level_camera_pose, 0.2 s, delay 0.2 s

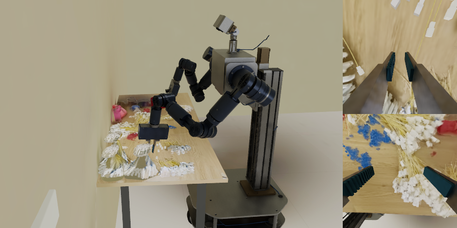R -17 727 2217, -31 95 -4, -11 1 99, 92. L -115 818 1646, -14 98 10, 96 11 24, 18. Camera 855, 0 34 94, 100 0 0
R496682804469595496489501599092 L471705662486598510596511524018

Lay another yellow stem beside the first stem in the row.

L482704670499599515600500509018
